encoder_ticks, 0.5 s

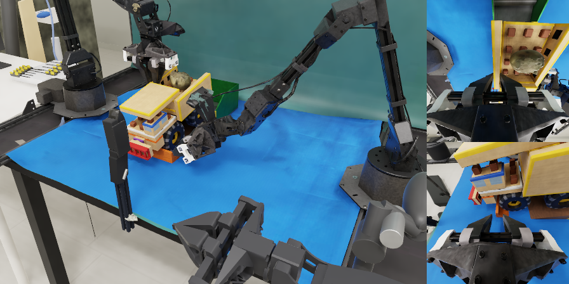R joints 19 22 34 30 -27 -16, -115 22 49, -5 86 -51, 100 3 -4, 24. L joints -5 -8 24 3 74 -96, -18 166 165, 6 0 -100, 0 -100 0, 15. Camera -777 -448 546, 75 42 -51, 49 -87 0
2260,2296,2435,2385,1740,1863,24,1990,1962,2318,2087,2890,953,15

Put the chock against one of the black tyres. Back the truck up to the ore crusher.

2260,2295,2437,2385,1740,1861,24,1991,1965,2317,2088,2891,953,26
